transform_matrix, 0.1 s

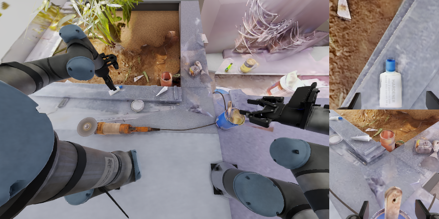R 311 -332 222, 50 55 -67, 74 -67 -1, 66. L 496 352 97, 0 0 -100, -84 -54 0, 87. Camera 116 4 648, 37 3 -93, 3 -100 -2
right matrix: 0.454 0.740 0.497 0.311 0.493 -0.672 0.552 -0.332 0.743 -0.006 -0.670 0.222; gripper: 0.066
left matrix: 0.537 -0.844 -0.002 0.496 -0.844 -0.537 0.002 0.352 -0.003 0.000 -1.000 0.097; gripper: 0.087

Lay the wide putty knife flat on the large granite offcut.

right matrix: 0.513 0.726 0.458 0.339 0.491 -0.686 0.538 -0.337 0.704 -0.052 -0.708 0.232
left matrix: 0.536 -0.844 -0.002 0.496 -0.844 -0.536 0.003 0.352 -0.003 0.000 -1.000 0.097
